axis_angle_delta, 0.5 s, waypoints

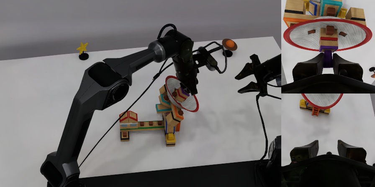R 297 -274 199, 26 59 -77, 95 -2 30, 43. L 290 -94 214, 15 -25 -96, 98 15 11, 17. Camera -489 151 1047, 68 -7 -73, -11 -99 0

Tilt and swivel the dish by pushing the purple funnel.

right position: 0.0 0.0 0.0; rotation: -0.86 -0.08 0.51 0.1; gripper: 4.3
left position: 0.2 -0.1 0.0; rotation: 0.18 -0.87 -0.46 0.5; gripper: 3.2
